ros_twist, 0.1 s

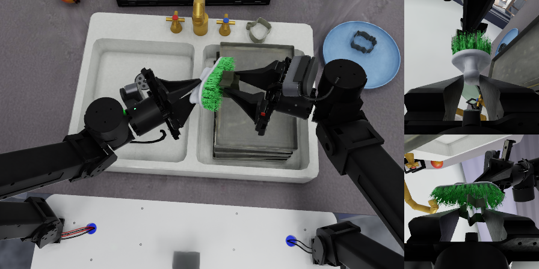R 277 -74 242, 29 94 -15, -92 32 24, 40. L 277 -5 213, 58 -81 1, -36 -28 -89, 23. Camera -14 -32 816, 31 2 -95, 7 -100 1

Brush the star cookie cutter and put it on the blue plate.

right_twist: {linear: {x: 0.000, y: 0.000, z: 0.000}, angular: {x: 0.00, y: 0.00, z: 0.00}}
right_gripper: {position: 0.000}
left_twist: {linear: {x: 0.154, y: -0.059, z: -0.035}, angular: {x: -0.08, y: -0.08, z: -0.25}}
left_gripper: {position: 0.000}
